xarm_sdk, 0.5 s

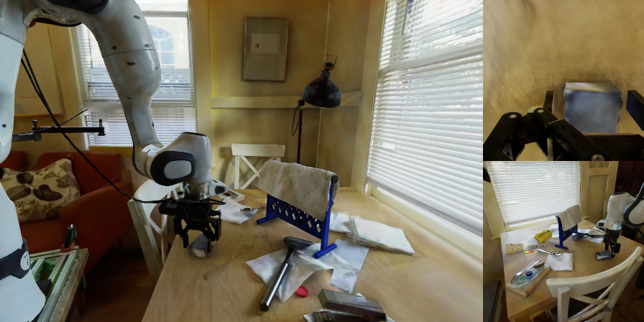R 413 110 23, 0 1 -100, -80 60 1, 76. Camera 286 -528 430, 38 90 -21, 92 -39 1
arm.set_servo_cartesian([413.3, 109.8, 23.5, 179.7, 0.2, -126.9])
arm.set_gripper_position(729)

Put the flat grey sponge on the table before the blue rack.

arm.set_servo_cartesian([413.5, 109.8, 109.3, 179.6, 0.2, -126.9])
arm.set_gripper_position(725)
